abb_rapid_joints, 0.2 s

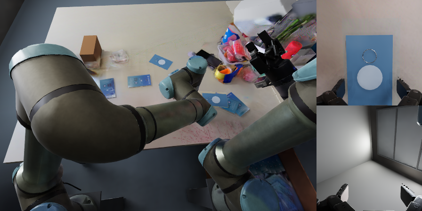R joints 28 -77 116 -326 -24 115, 461 -366 417, 74 54 39, -62 78 8, 88. L joints 31 -54 91 -128 -91 17, 448 -196 12, 0 0 -100, 97 25 0, 87. Camera 54 1 760, 47 -7 -88, -10 -99 2
T_ROB_R: MoveAbsJ [28.3,-77.5,115.8,-326.2,-24.1,115.0], vmax, fine, tool0;
T_ROB_R: g_MoveTo 87.6;
T_ROB_L: MoveAbsJ [30.6,-54.1,91.4,-127.7,-90.7,16.9], vmax, fine, tool0;
T_ROB_L: g_MoveTo 87.4;

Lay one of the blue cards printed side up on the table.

T_ROB_L: MoveAbsJ [30.4,-54.0,91.3,-127.6,-90.7,16.7], vmax, fine, tool0;
T_ROB_L: g_MoveTo 87.6;
